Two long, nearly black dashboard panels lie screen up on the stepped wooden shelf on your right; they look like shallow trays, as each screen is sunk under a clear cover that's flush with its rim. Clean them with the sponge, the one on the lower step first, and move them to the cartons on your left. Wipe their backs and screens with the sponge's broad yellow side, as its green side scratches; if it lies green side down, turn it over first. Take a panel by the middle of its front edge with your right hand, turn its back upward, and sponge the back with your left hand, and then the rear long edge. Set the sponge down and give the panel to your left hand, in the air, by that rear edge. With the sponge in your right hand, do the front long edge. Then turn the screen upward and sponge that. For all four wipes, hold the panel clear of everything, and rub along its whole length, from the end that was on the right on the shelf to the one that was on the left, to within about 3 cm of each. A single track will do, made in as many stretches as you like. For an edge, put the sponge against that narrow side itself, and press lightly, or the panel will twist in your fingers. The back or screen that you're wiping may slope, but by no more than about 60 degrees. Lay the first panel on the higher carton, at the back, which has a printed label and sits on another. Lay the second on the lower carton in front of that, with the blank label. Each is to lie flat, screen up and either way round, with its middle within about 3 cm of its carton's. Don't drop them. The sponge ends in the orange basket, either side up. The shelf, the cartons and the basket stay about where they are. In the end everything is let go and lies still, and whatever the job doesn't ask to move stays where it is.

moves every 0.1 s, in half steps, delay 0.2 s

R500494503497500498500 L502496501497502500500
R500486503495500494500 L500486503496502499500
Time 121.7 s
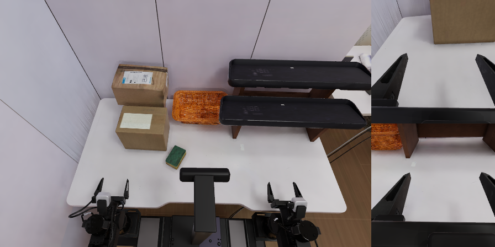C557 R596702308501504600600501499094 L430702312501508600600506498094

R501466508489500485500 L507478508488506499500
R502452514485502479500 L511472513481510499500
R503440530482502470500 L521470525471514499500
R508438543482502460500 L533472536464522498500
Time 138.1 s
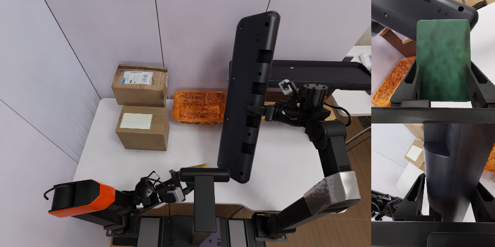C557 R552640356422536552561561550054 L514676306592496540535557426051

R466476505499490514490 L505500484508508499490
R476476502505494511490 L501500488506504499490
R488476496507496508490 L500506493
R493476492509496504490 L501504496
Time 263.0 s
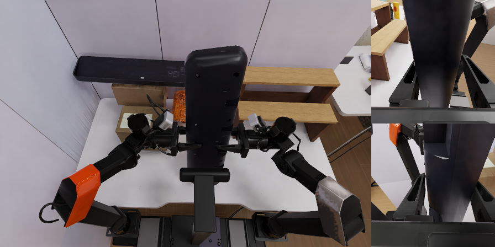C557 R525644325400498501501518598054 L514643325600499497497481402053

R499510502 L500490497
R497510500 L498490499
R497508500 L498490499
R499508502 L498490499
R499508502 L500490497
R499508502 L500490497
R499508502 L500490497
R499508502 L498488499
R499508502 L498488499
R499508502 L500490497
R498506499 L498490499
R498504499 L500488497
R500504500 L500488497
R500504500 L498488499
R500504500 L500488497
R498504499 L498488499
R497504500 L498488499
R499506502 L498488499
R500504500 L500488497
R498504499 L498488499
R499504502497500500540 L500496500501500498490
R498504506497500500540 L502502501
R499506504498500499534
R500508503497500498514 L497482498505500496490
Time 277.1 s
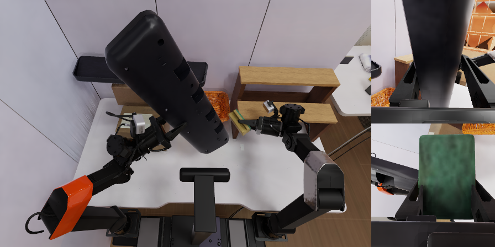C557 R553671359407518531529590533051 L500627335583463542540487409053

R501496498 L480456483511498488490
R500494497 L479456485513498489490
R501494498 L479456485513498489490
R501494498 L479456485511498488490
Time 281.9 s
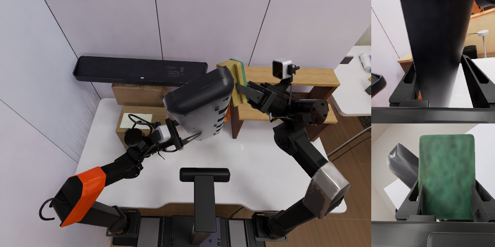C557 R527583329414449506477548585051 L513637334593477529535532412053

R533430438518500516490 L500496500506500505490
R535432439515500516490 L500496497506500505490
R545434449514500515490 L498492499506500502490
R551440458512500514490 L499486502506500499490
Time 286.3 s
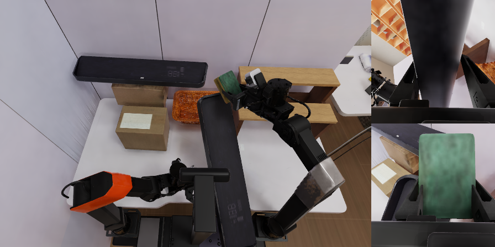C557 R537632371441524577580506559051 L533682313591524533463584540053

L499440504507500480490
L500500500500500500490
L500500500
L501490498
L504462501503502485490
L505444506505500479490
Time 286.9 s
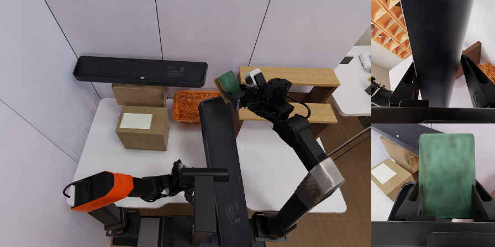C557 R537632371441524577580506559051 L533689312589533532456581538053

L504444508506498482490
L502450507505498484490
L502450507505500484490
L502448507505500484490
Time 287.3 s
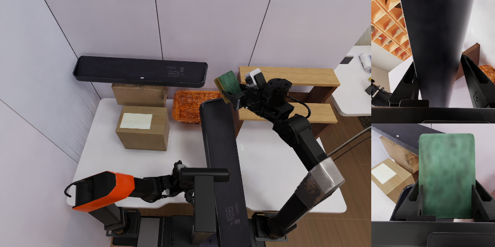C557 R537632371441524577580506559051 L533689312590531532458582539053

L502448507505498484490
R499506502 L502446507506498482490
R498510503 L502442507507498480490
R495520504499498502490 L503436510508496479490
R492522504 L501432508508496479490
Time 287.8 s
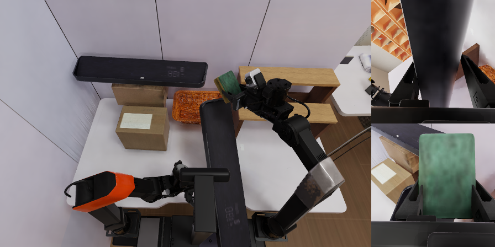C557 R537633372441524577580507559051 L533688312590531532458582539053

R491530506498498503490 L501426508508496476490
R491526506 L501420506509496474490
R486520502 L500412507511496471490
R480512500 L497410508511494471490
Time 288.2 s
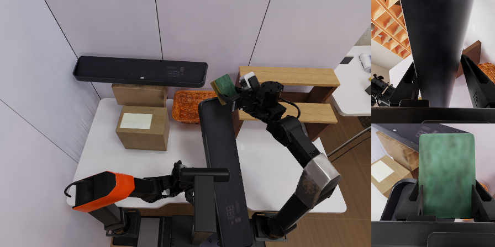C557 R535640375440525576580508560051 L533687313589528535459582540053

R472506487504498501490 L490412510510494473490
R470508480504496498490 L485416511509494474490
R466504458502496497490 L475410517511492471490
R467498441502496494490 L469402519514492471490
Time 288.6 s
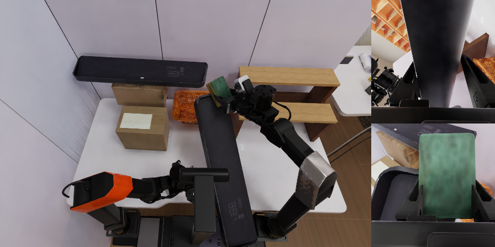C557 R529643374440523576579506561051 L532682315589523539461583540053

R468494432502494494490 L465392524516490467490
R473498436502494494490 L464386526518488466490
R477510441500494493490 L463390527515488466490
R477516446498494493490 L462392529514488468490
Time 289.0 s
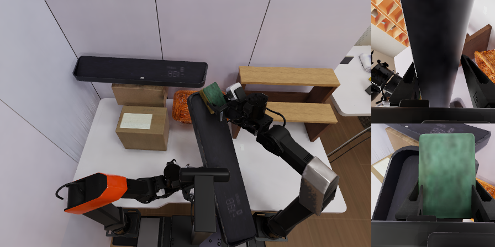C557 R523641364439522576578503562051 L528678317588517543463583542053

R483520453496496495490 L460394530514486468490
R487522456496496495490 L461394533512484467490
R493524462495496494490 L461396533511484468490
R496526465494496495490 L460398535511486468490
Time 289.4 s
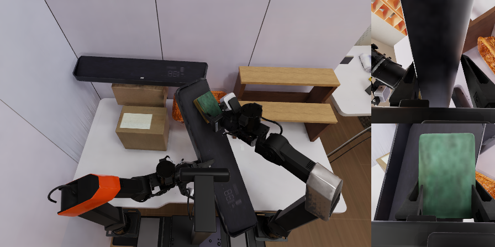C557 R519644356438525574577500564051 L523672322585512551464584541053

R499526467494496495490 L461396536511484468490
R504526468494498495490 L460396538511482468490
R508522471492498497490 L460396535511484468490
R510522473492498497490 L458398534511486468490
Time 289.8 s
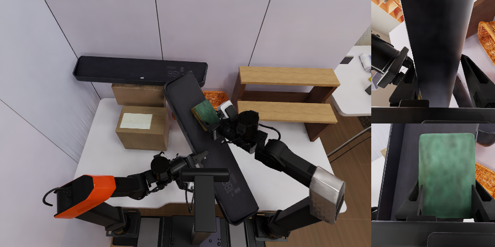C557 R518648351437528572575500566051 L518668329580508560464586537053

R514524473492500497490 L455400534510484470490
R516524472492498497490 L452400535511482471490
R521522475491500496490 L452400532511484471490
R524520478491500496490 L450398531511484471490
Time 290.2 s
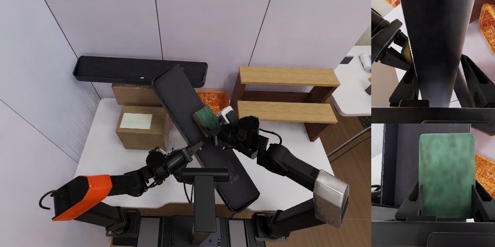C557 R519651347437531571575502566051 L513664336574505567464587534053

R524520481492500497490 L449400529511484471490
R527520483492500497490 L450402528513484472490
R531520485492502497490 L447404528513484472490
R535518489491504499490 L447404525513484472490
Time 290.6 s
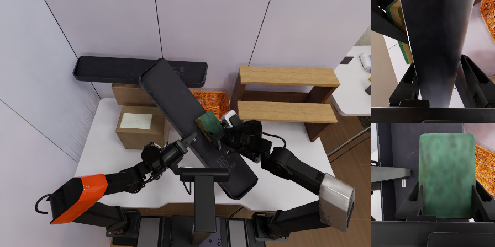C557 R522654344437535569575504566051 L507659342568502574465589530053

R537518490491504499490 L445406524513482472490
R539516491491504499490 L446406523513484472490
R542514494491504499490 L445408521514484473490
R544514495492504497490 L443408520513484475490
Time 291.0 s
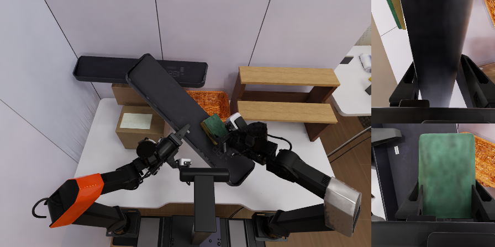C557 R528657343438539568576507565051 L501655348560500580465590526053

R544512497494506498490 L443410517513486475490
R546512499493508500490 L444410516514486473490
R547510500493508500490 L442412515515484476490
R549510501491508499490 L443414513515484476490
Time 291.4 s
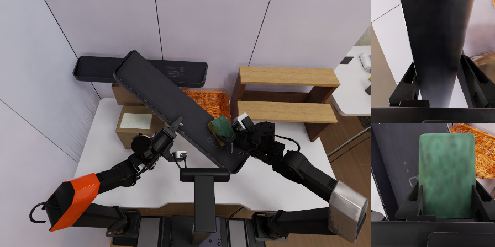C557 R535659343441542569578509562051 L494652353552498585466591522053

R549510504493508500490 L443414510515486476490
R549508504493510500490 L441414509515486476490
R551506505493510500490 L441414506517486477490
R551506505493510500490 L442414505517486477490
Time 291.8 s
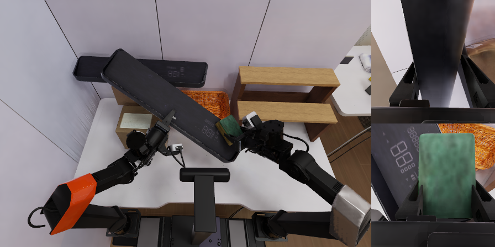C557 R544662345445547569582513556051 L486649358543498590467593518053

R553506509494512501490 L440416504518486479490
R553508512494512501490 L439416502518486479490
R543492516494512501490 L443420500517486480490
R531476518494512501490 L447422498517486483490
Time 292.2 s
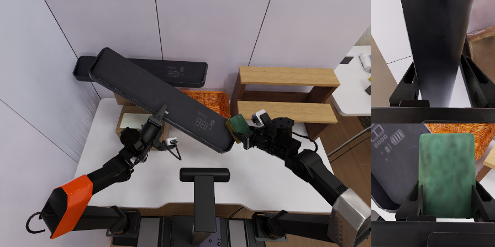C557 R552663348449549571585515551051 L480646361537496593468593516053

R518460523498510503490 L452426495515488486490
R513462529498508503490 L456436493514488491490
R505474548498506496490 L458458486506488495490
R498482568500504493490 L459472482501486498490
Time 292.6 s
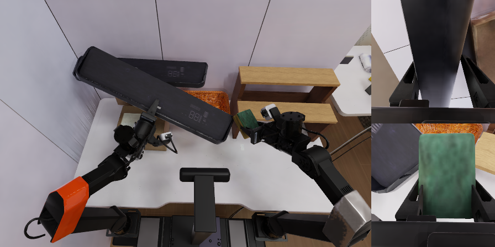C557 R557657351453550573588517545051 L473643363529495596468594514053

R484498600501504488490 L457486471493486500490
R476512621501504486490 L454488464489486495490
R463536629499502484490 L451488459488488489490
R457554630496500485490 L447484461490488483490
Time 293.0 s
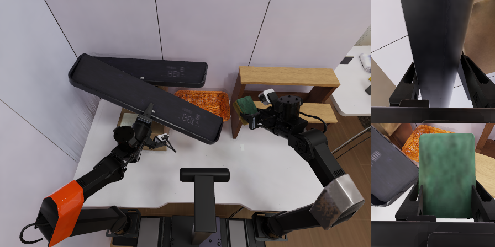C557 R555652366458550576590510543051 L466651360518511598460592497053

R456566607492500487490 L448478477495486479490
R456572587491500489490 L451474492499486477490
R462568562491500491490 L460470503504486478490
R469558546494500495490 L467470508506488482490
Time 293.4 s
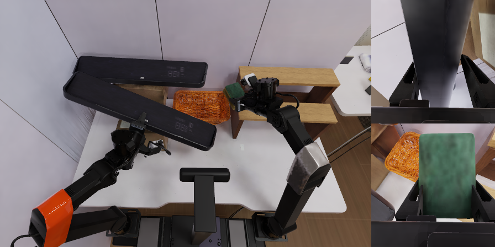C557 R549661387464555575591503542051 L459657356512524596466592481053

R479542529495500496490 L477466508509492484490
R485528521 L482464507509492487490
R490512510 L489462505511494488490
R494506505 L492460504511498491490
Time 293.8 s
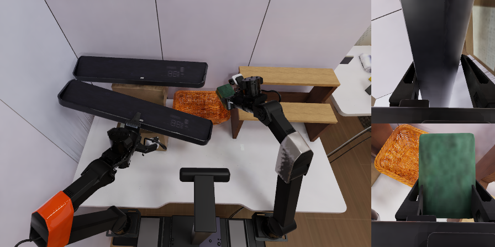C557 R545670393465558573591501542051 L455659357508527596473593476053

R496504502 L493460502511498491490
R498504503 L492458501513498492490
R498504503 L493458500513496492490
R498504503 L493458500514496491490
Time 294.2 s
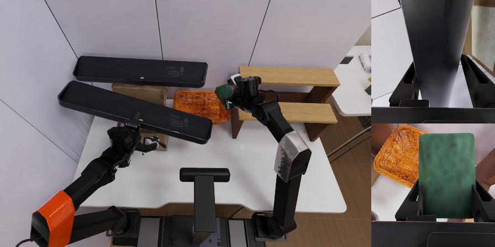C557 R544670393465558573591501542051 L455659357508528596473593475053

R499504502 L493458500514498491490
R499504502 L494458501513500489490
R498504503 L494460501513498492490
L493460500513496492490
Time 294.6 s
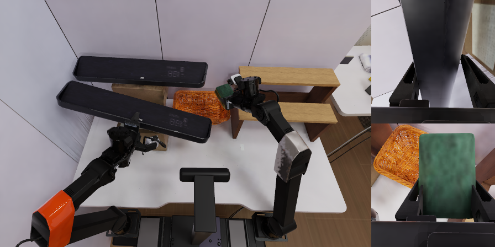C557 R544670393465558573591501542051 L455659357509528596473593475053

R499502502 L493460500513496492490
R499504502 L494460501513498492490
R499504502 L494460501511498491490
R498502503 L494460501511498491490
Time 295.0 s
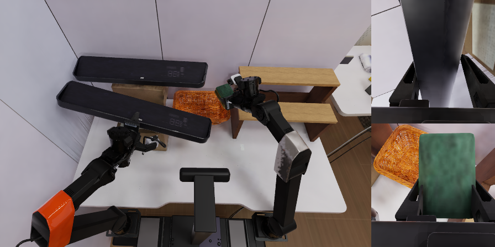C557 R544670393465558574591501542051 L455659357507528596473593475053

R500500500 L500500500500500500490
R500500500
L499492502
L499472502509498494490
L496460502513498492490
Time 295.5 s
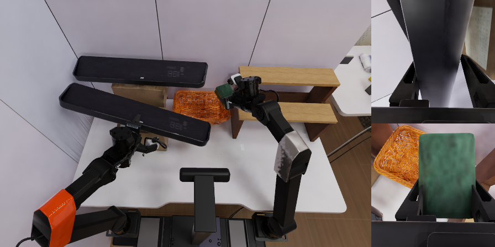C557 R544669393465558574591501542051 L455664357506534594470590470053

L496460502513498492490
L496460502511498491490
R495510506 L494462505511498488490
R492518511 L490464507512496487490
R482538521495500496490 L481462519511490481490
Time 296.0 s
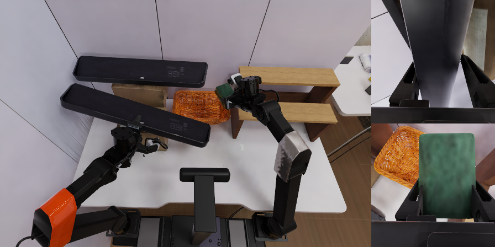C557 R544670393465558574591501542051 L455664357507534594470590470053

R473554527494500495490 L474462526511486478490
R467580535489500495490 L470454538513486472490
R467596538486500495490 L469448546516484467490
R473596537488502493490 L473450547517484470490
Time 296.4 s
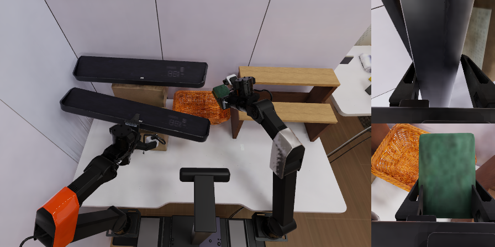C557 R540678398467561572591500542051 L453665361506535593481592466053

R478590533489502495490 L479458542515488476490
R481576533492502497490 L492474531513494485490
R485570534 L497480525513498489490
R485568534496500499490 L499482519514500491490
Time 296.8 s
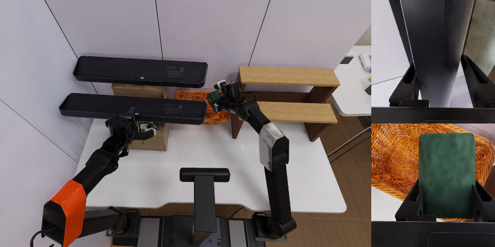C557 R536694404470567567591500541051 L450665368503534594496594466053

R488568533 L497484518514498491490
R489566532 L497482515513498492490
R489560529496500499490 L497480515513498492490
R493546520 L497478510515498493490
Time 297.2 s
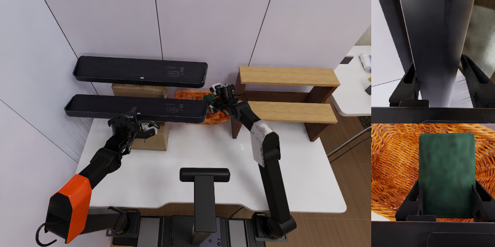C557 R533706411470569566591500540051 L450669370504534594498594466053

R497538515 L496478509515498493490
R500528510 L495476506515498493490
R501524506 L496474505515498493490
R502516504 L496496502507498498490
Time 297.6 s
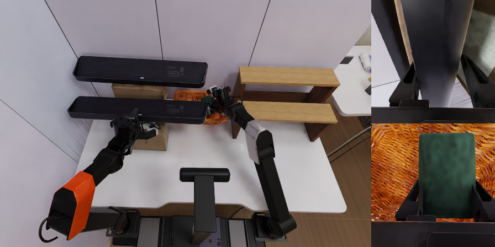C557 R532713414470569566591500541051 L451674371505535594498594465053

R502508501 L496520499497500500490
L496514499
L494510501
L493508500
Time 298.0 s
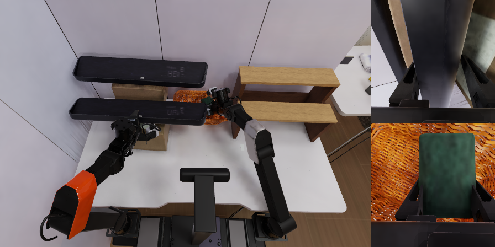C557 R532714414471569566591501541051 L451675371505534594498594466053

L493508500
L493508500
L493508500
L493508500
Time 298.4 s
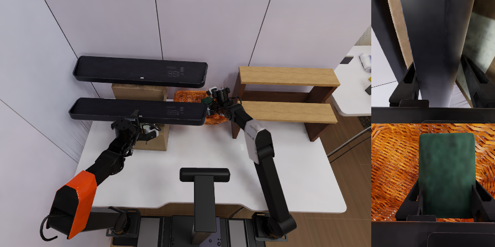C557 R532714414470569566591501541051 L451675371505534594498594466053

L496508499
L496508499
L497508500
L497506500
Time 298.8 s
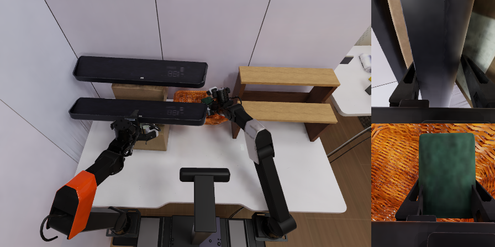C557 R532714414470569566591501541051 L450675372505534594498594466053

L497508500
L497508500
L497508500
L497508500
R500500500500500500540 L497506500
R500500500500500500540 L500504500
R500500500500500500536
R500500500500500500516
R502496497501498498500
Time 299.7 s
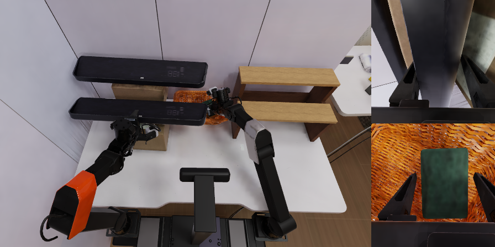C557 R532714414470569566591501541090 L450675372505534594498594466053

R504490495502494494500
R507476490505484489500
R508464486508478489500
R513450479509476487500
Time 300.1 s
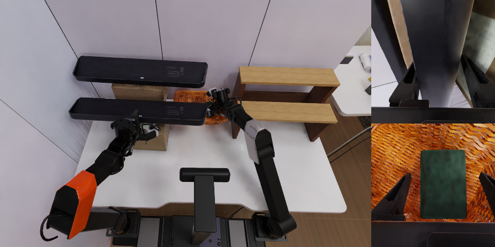C557 R532716413470570564589496546093 L451675372505534594498594466053

R513436475513474485500
R509422464515474483500
R506414455512476484500
R509406447511482488500
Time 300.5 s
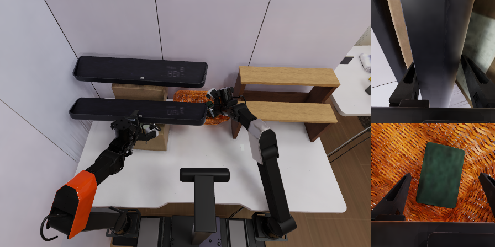C557 R534710409467571562578483561093 L451675372505534594498594466053

R515404446510488493500
R522400439511494495500
R530404435508500499500
R545400421508508503500
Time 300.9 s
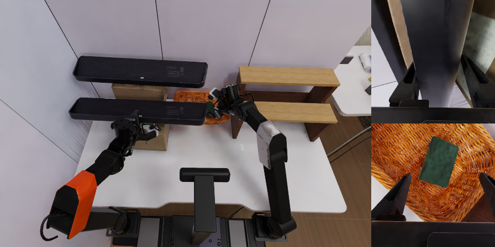C557 R538697400466571562570475567093 L451675372505534594498594466053

R558394411508514506500
R574398398508522513500
R584404393509528519500
R598422390512532521500
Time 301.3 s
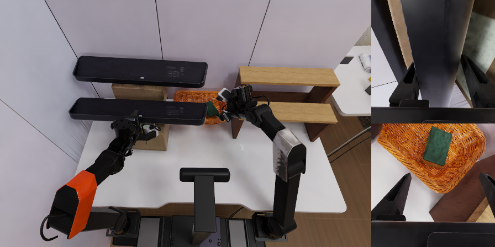C557 R547683385469570565577478560093 L451675372505534594499594466053

R599434389515534523500
R600454387518534523500
R596464392521532523500
R584476403520528520500
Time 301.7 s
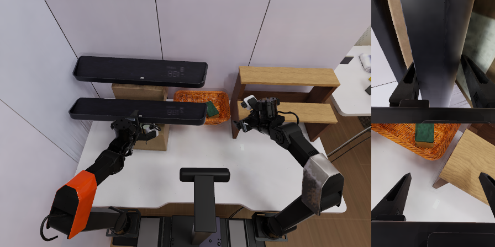C557 R568675364477561576593490536093 L451675372505534594499594466053

R571482413520524517500
R556488430519520514500
R548490438517518510500
R530490455514512508500
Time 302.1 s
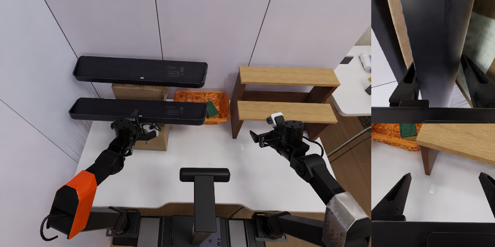C557 R580674352484553583598497521093 L451675372505534594499594466053

R521490468511506505500
R511490481508504503500
R507490488
R501488491
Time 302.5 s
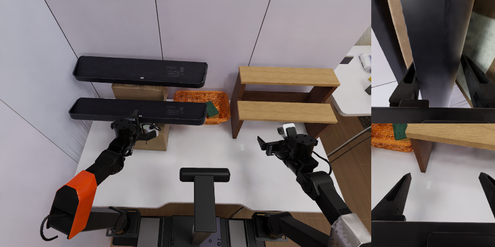C557 R584675346486548587599501515093 L451675372505534594499594466053

R500488493
R500488493
R502490494
R502490494
R502490494
R500490493
R502488494
R500488493
R500488493
R500490493
R502490494 L500484503506500499540
R502488494 L502468504510498497540
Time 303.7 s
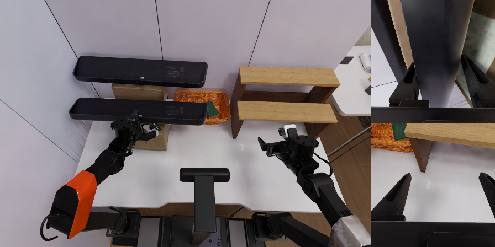C557 R584675346487548587599501515093 L451675372505534594499594466053

R500488493 L502470504510500500535
R500490493 L503474502509502501514
R502490494 L504480491506504502500
R502488494 L505478484
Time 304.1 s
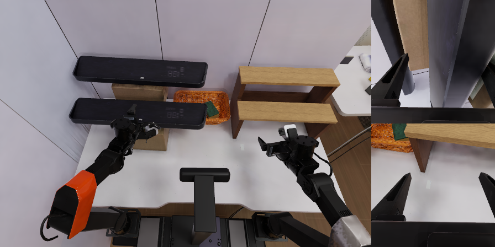C557 R584675346487548587599501515093 L450673372504533594502595467093

R500488493 L502478470
R500490493 L502480460
R500490493 L503480455
R502490494 L504480454504504501500
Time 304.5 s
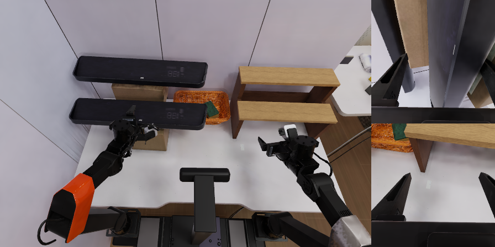C557 R584675346487548587599501515093 L449673368503533594501594467094

R502488494 L503482452
R500488493 L502490450502504504500
R500490493 L502496437498504506500
R502490494 L503502425492506507500
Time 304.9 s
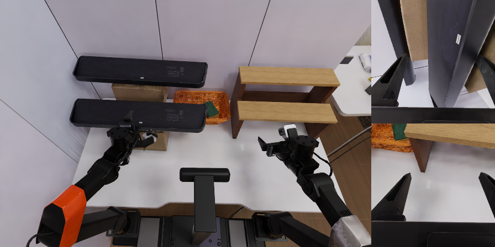C557 R584675346487548587599501515093 L449670361503531595503595469094

R502488494 L504482424498506503500
R500490493 L504464431503506502500
R500490493 L506458445506508502500
R500488493 L506464455504508501500
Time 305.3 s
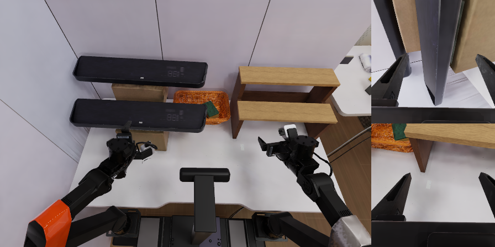C557 R584675346487548587599501515093 L448671347501536593500593464094

R502488494 L505478469502506501500
R502488494 L507484480500506503500
R500490493 L504492491502506504500
R500490493 L505496496502506504500
